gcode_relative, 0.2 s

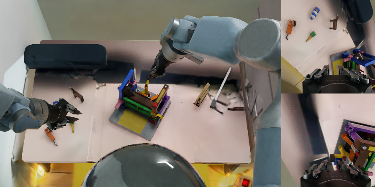R 603 -98 113, 13 31 -94, -92 39 0, 25. L 447 155 174, 25 -44 -86, 64 -59 48, 21. Camera 5 8 1215, 43 -5 -90, -11 -99 0

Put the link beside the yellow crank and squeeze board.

T1 G91 G1 X-23.5 Y7.5 Z13.0 A-0.8 B-0.1 C4.0 S30.5
T2 G91 G1 X0.0 Y0.0 Z0.0 A0.0 B0.0 C0.0 S21.8
